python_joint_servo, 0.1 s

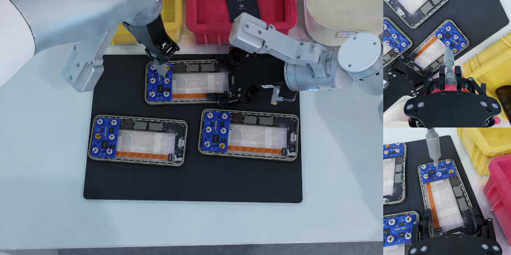R joints 47 19 -57 -57 23 10 49, 523 33 24, 17 82 -54, 98 -20 1, 63. L joints -110 12 131 -62 74 -67 18, 519 128 125, 1 -1 -100, 65 76 0, 14. Camera 154 -1 861, 32 9 -94, 4 -100 -8
right.servo_j([0.817, 0.338, -0.988, -1.000, 0.401, 0.175, 0.849])
right.gripper.move(0.063)
left.servo_j([-1.918, 0.217, 2.286, -1.074, 1.287, -1.175, 0.308])
left.gripper.move(0.014)

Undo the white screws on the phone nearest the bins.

right.servo_j([0.816, 0.334, -0.990, -0.989, 0.401, 0.168, 0.848])
right.gripper.move(0.062)
left.servo_j([-1.906, 0.214, 2.286, -1.069, 1.283, -1.168, 0.300])
left.gripper.move(0.000)
